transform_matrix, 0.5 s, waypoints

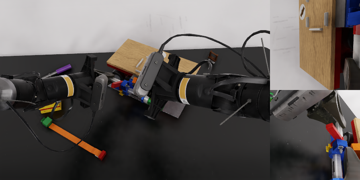R 354 17 168, 56 67 -49, 83 -42 37, 13. L 433 104 98, 60 -65 -47, -42 25 -87, 11. Camera 14 19 567, 62 2 -78, -1 -100 -3
right matrix: -0.036 0.828 0.559 0.354 0.616 -0.422 0.665 0.017 0.787 0.369 -0.494 0.168; gripper: 0.013
left matrix: -0.682 -0.419 0.600 0.433 -0.721 0.248 -0.647 0.104 0.122 -0.874 -0.471 0.098; gripper: 0.011

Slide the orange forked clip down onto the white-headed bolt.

right matrix: 0.121 0.858 0.498 0.386 0.375 -0.504 0.778 0.038 0.919 0.093 -0.383 0.175; gripper: 0.000
left matrix: -0.700 -0.409 0.585 0.429 -0.703 0.251 -0.666 0.098 0.126 -0.877 -0.463 0.099; gripper: 0.000
